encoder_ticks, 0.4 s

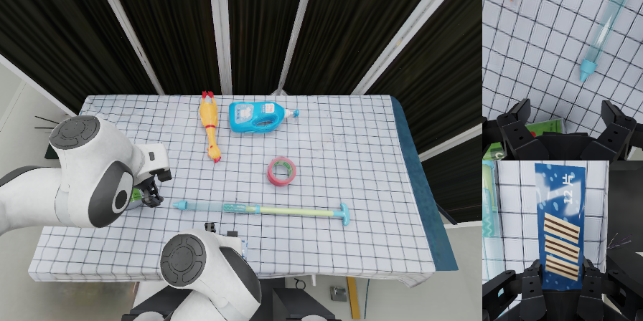R joints 15 -4 37 -155 4 152 93, 258 67 104, 0 0 -100, -100 0 0, 39. L joints 1 -7 -3 -149 0 141 24, 431 238 158, -1 0 -100, -94 -33 1, 85. Camera 286 -14 753, 36 0 -93, 2 -100 1
2216,2008,2470,286,2099,3778,3103,39,2063,1966,2014,354,2043,3656,2323,85

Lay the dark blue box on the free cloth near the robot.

2211,2144,2429,292,1886,3880,3254,0,2063,1966,2014,354,2043,3656,2323,85
